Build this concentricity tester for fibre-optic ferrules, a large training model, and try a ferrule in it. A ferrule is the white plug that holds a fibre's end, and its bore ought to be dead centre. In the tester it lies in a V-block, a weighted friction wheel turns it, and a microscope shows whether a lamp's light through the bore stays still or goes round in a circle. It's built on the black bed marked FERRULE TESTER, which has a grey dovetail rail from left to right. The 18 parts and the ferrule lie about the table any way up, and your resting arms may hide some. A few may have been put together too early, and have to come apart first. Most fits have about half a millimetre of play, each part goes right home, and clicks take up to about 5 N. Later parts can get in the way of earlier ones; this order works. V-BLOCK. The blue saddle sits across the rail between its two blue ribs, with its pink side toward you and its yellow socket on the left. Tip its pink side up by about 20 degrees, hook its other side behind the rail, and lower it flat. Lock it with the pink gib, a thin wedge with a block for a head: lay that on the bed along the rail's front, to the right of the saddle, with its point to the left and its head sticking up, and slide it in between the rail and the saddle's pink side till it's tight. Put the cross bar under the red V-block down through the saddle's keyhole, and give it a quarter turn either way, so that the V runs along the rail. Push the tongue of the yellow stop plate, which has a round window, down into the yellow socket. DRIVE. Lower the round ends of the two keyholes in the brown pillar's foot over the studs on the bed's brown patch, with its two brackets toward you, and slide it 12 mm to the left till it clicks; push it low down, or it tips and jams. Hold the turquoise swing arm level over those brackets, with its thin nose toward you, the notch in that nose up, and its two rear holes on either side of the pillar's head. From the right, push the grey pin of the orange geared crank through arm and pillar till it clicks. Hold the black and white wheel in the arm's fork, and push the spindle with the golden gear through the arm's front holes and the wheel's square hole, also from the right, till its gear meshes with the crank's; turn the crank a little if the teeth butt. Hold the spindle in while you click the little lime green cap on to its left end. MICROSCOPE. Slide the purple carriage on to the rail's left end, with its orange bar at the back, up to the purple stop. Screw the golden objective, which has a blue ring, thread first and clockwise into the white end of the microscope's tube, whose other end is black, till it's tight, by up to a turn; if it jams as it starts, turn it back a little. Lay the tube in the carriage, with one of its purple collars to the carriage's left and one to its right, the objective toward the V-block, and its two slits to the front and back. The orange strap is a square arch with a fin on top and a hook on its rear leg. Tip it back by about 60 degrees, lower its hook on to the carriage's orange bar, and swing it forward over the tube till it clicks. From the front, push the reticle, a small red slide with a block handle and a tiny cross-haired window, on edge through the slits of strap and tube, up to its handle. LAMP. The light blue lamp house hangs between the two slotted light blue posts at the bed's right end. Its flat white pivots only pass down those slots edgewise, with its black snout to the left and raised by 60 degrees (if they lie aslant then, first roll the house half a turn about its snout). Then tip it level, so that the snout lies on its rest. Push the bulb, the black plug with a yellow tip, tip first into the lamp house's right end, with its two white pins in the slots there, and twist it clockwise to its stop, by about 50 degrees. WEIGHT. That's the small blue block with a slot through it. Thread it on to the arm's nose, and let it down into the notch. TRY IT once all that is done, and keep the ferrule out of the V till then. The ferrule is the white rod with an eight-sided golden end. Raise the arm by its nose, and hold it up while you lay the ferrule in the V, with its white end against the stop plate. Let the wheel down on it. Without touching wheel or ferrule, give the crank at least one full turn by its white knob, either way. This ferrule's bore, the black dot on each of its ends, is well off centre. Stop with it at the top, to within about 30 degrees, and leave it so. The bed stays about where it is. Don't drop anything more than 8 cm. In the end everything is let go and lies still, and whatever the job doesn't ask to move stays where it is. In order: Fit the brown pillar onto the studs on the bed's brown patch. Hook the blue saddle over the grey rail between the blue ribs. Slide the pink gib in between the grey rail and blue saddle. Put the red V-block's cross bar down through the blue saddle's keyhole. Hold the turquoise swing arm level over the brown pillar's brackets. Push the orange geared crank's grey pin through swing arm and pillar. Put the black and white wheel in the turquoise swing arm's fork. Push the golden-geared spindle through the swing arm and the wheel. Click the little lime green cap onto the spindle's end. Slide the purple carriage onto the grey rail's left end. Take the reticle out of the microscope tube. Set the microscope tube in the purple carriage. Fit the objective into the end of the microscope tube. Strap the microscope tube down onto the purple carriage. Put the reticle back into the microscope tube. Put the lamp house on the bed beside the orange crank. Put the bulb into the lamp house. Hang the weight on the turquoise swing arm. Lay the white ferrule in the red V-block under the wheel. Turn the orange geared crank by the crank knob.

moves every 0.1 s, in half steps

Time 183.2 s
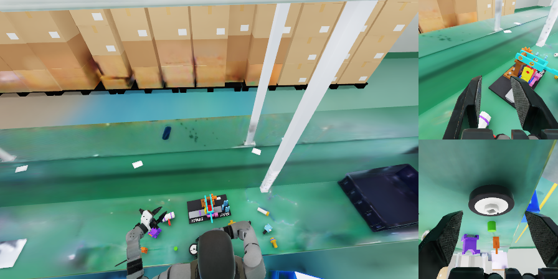C549 R481779291450587502493498400071e542729304 L443728328558523578580500440032e432724249

R490524501
R494516499e489488508
R495514502e490484510
R497514501
